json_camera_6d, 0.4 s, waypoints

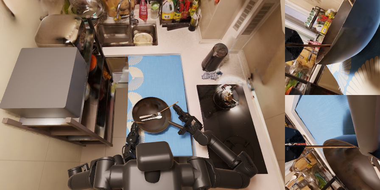R 249 85 1241, -42 -57 71, -81 -12 -58, 5. L -52 217 1186, 12 -78 61, -90 17 40, 5. Camera 1350, -1 -40 -92
{"right": {"position": [0.249, 0.085, 1.241], "rotation": [-0.411, 0.815, 0.408, -0.808, -0.118, -0.577], "gripper": 0.005}, "left": {"position": [-0.052, 0.217, 1.186], "rotation": [0.418, 0.602, 0.680, -0.900, 0.171, 0.401], "gripper": 0.005}}

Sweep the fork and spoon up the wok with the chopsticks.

{"right": {"position": [0.229, 0.102, 1.249], "rotation": [-0.422, 0.818, 0.391, -0.799, -0.131, -0.587], "gripper": 0.000}, "left": {"position": [-0.052, 0.218, 1.187], "rotation": [0.417, 0.603, 0.680, -0.900, 0.171, 0.400], "gripper": 0.000}}
